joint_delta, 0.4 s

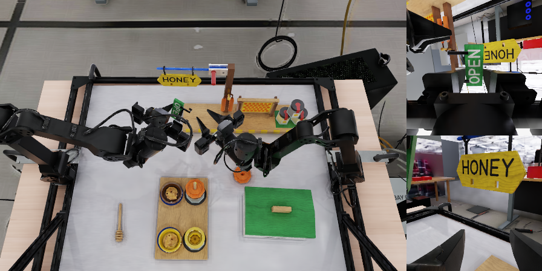R joints -3 117 47 71 48 -1, 150 -2 153, 77 64 0, 64 -77 0, 39. L joints -3 86 55 -1 -61 -22, 125 79 234, 84 -47 -26, 51 85 10, 29. Camera -314 8 1000, 43 -1 -90, 0 -100 1

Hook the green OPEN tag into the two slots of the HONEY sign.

R500500500500500500501 L528601495692446323493
